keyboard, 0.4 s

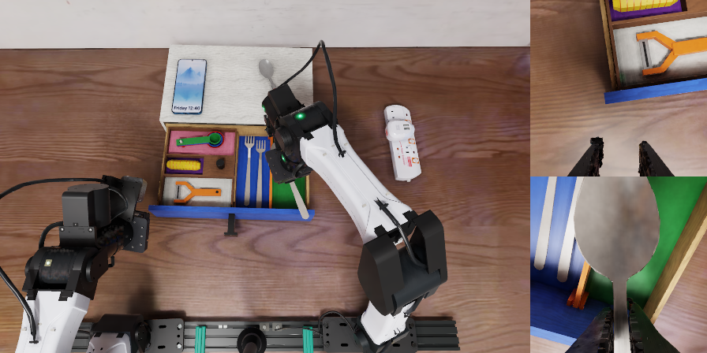R 56 742 264, -6 100 4, 94 4 34, 9. L -249 715 156, 9 87 48, 98 -1 -18, 21. Camera 866, 1 95 32, 100 -1 0

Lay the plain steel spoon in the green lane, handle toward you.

R> d1 f7 w18 e10 l1 x9
